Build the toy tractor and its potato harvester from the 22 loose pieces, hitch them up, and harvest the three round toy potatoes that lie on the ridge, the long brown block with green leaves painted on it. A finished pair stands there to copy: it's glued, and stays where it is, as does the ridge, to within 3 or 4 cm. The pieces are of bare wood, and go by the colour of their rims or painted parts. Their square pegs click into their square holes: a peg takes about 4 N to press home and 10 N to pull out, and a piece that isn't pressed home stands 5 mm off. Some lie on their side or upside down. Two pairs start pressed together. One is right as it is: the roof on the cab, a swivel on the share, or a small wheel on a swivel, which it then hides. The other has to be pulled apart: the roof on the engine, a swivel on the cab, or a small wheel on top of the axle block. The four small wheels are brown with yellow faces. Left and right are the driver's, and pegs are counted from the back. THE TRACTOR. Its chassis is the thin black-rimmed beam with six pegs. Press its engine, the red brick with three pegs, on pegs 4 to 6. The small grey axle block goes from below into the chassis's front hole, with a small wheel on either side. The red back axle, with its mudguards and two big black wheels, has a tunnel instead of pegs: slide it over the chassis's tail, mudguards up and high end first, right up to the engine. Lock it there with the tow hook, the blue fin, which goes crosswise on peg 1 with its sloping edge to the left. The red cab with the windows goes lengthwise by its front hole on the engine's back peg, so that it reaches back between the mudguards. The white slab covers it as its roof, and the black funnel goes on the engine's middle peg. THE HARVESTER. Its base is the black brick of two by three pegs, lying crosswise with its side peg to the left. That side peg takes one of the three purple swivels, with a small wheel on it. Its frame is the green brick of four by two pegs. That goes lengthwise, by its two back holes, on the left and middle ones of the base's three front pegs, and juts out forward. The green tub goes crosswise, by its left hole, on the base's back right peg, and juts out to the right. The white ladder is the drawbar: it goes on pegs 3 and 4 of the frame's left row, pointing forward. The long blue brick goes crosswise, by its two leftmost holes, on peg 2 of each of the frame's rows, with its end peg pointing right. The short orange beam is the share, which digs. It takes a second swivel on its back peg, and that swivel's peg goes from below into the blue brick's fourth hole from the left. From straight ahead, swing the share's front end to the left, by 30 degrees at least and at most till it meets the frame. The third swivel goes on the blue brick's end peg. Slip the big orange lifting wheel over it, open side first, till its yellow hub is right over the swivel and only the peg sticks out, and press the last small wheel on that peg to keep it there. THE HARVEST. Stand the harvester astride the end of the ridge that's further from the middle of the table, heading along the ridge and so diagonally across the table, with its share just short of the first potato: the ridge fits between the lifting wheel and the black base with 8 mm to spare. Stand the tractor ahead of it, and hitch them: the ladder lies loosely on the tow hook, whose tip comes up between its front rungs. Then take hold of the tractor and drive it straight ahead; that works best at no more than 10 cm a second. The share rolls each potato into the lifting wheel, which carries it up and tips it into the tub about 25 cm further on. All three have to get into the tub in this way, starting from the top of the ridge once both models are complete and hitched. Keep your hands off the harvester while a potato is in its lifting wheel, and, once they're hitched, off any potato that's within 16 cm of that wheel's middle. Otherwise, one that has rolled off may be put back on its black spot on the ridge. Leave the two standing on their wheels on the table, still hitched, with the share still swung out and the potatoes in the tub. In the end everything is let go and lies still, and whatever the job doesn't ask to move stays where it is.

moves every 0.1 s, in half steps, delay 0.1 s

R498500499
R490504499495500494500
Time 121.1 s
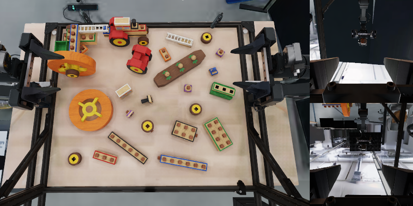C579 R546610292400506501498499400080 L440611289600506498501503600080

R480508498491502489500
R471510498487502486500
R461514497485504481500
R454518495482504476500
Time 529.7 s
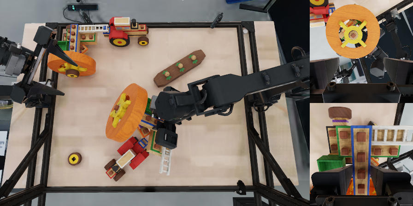C579 R498652259446581477484464408032 L444613284583548470548468582078

R497504503509498498490
R491510510527492493490
R486520521550486486490
R486522525562480481490
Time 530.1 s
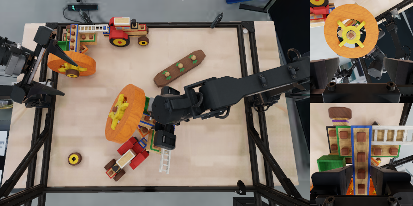C579 R496653261449585485486475404032 L444613284582548469548469582078

R489516524559480482490
R493510517541484487490
R498504508519494493490
hold
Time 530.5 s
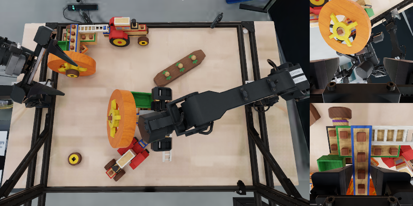C579 R495656264459591509499509400032 L444613284582548469548469582078

hold
hold
hold
L503504497500502500500
L510516488498506506500
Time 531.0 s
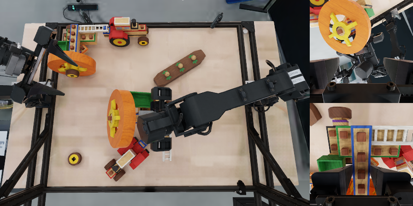C579 R495656264459591510498510400032 L444614284582548469549469582078

L516534473499512512500
L523554457501518517500
L526574441503524524500
L522588425507530527500
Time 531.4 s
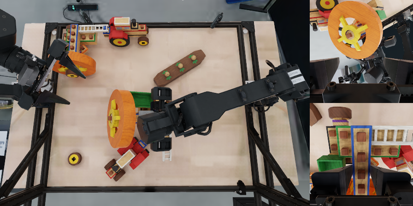C579 R495656264460591510498510401032 L447621278574555461559473576078

L510600409508534529500
L498612399514536531500
L482620392518540532500
L463622393522542531500
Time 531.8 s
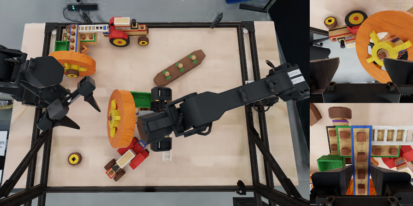C579 R495656264460591510498510401032 L447645257546574451583485554078

L443622396525544528500
L430620406528542525500
L419616420529542521500
L413606435528542517500
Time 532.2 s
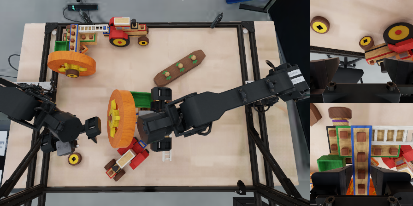C579 R495656264460591510498510401032 L436666240520587455596493528078

L414594452527538514500
L422578467526532510500
L433562478521528506500
L450546487515520505500
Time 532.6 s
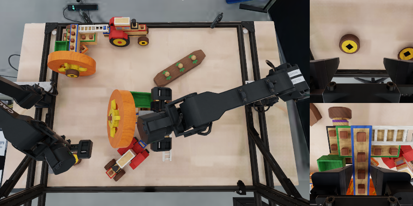C579 R495656264460591510498510401032 L419684231502595469600499502078

L472526496510512503500
L488510499504504501500
hold
hold
